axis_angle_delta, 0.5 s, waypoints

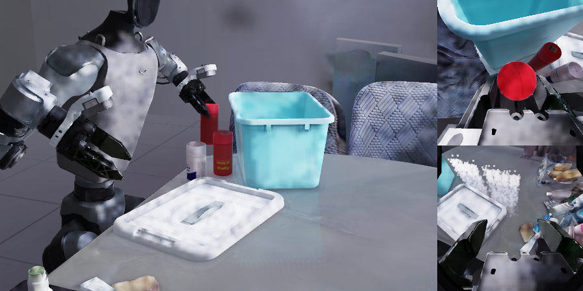R 175 -278 179, 74 32 -59, 39 -92 -1, 82. L 81 298 126, 74 -12 -66, -4 -99 14, 48. Camera 612 -935 451, -36 88 -30, 92 38 0

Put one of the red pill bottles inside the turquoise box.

left position: -1.5 -1.7 11.0; rotation: -0.63 -0.76 -0.18 27.9; gripper: 0.6
